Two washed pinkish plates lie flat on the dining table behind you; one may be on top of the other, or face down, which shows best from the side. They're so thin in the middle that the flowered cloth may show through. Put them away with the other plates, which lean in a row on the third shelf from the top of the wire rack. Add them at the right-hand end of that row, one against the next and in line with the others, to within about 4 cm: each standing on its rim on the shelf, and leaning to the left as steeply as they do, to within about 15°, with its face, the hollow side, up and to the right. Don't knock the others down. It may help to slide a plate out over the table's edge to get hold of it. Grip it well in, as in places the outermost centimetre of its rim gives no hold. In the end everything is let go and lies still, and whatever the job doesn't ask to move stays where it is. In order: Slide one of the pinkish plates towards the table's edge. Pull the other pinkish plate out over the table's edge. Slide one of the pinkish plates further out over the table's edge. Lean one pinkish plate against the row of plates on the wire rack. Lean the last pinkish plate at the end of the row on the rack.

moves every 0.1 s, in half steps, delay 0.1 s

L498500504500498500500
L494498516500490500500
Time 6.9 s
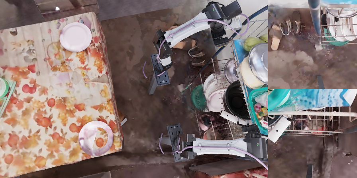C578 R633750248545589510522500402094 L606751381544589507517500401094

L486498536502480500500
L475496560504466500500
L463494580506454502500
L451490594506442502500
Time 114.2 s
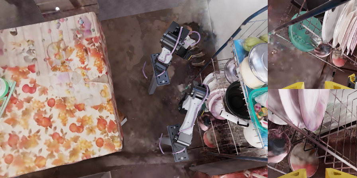C578 R621883297586550492535430438016 L587835381564575483552442437017

R514468536520504486500
R506484518512502492500
R504496506506500496500
hold
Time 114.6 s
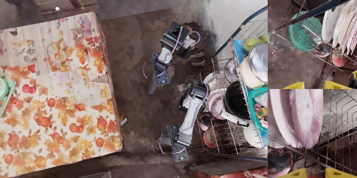C578 R623877302589544495529434431016 L587835381564575483552442437017

hold
R498504496
R498506494
R498506494
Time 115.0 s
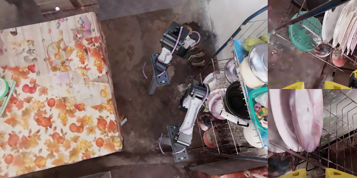C578 R623877303590543496528435429016 L587835381564575483552442437017

R498506494
R498506494
R498506494
R498506496
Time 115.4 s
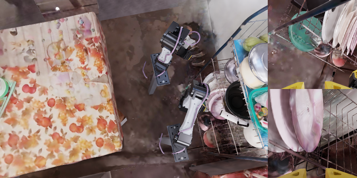C578 R623877303590543496528434430016 L587835381564575483552442437017

R498506496
R498506496
R498506496
R498504496
R498504498
hold
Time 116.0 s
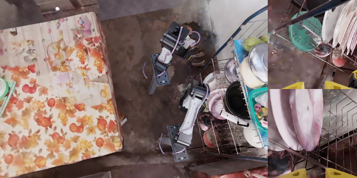C578 R623877302590544495528434430016 L587835381564575483552442437017

hold
hold
hold
hold
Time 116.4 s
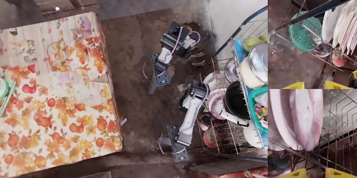C578 R623877302590544495528434430016 L587835381564575483552442437017

done
